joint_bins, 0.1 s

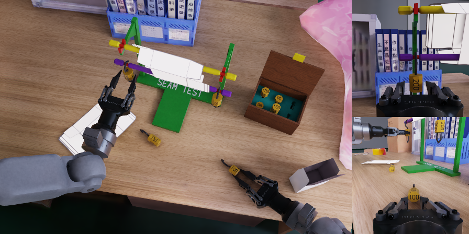R joints -28 27 -62 89 53 34 -19, 423 -123 13, 47 86 -20, 88 -48 0, 23. L joints 6 -25 79 -108 -60 -35 -52, 596 247 167, 100 -10 0, -10 -100 0, 44. Camera 92 -6 1163, 38 8 -92, 21 -98 0

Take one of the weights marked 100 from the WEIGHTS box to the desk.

128 128 128 128 129 129 127 32 128 128 128 128 128 128 128 111
